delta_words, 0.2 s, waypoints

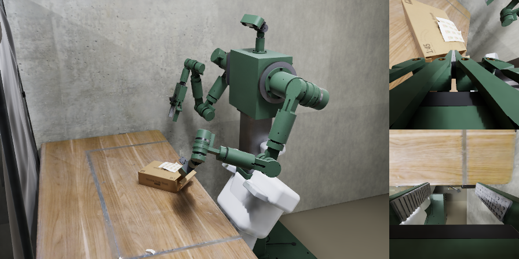R -133 741 2205, -29 95 -10, -32 1 95, 85. L -46 794 1614, -17 56 81, 74 -47 48, 0. Camera 897, 0 34 94, 100 0 0

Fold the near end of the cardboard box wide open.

R cw 2 close 38 L left 4 down 4 away 2 tipaway 0
